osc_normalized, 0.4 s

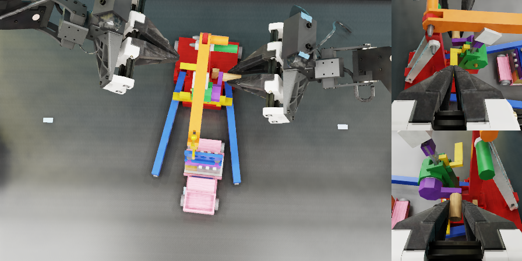R 135 -55 103, 7 91 -42, 100 -8 -1, 13. L 146 43 154, -8 -86 -50, -100 9 -1, 0. Camera -149 -10 780, 27 2 -96, 3 -100 -1

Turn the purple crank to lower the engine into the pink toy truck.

[0.002, 0.000, 0.002, 0.000, 0.000, 0.000, -0.05, 0.000, 0.000, 0.000, 0.000, 0.000, 0.000, 1.00]
